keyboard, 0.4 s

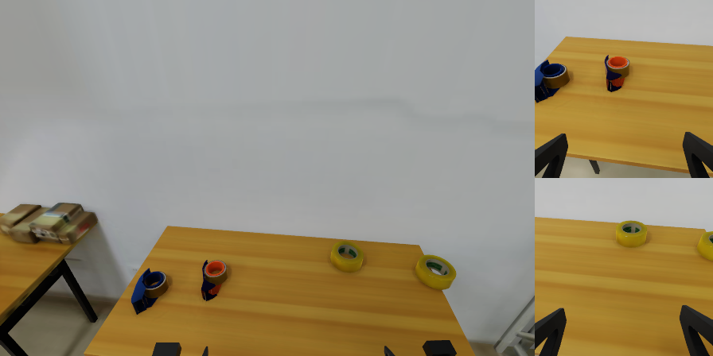R 304 624 300, -2 34 94, 100 0 2, 89. L -184 628 300, 0 34 94, 100 -1 0, 89. Base. Head 0 31. Camera 890, 0 51 86, 100 1 0

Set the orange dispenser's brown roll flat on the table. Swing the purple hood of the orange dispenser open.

B 20 -1 1.1
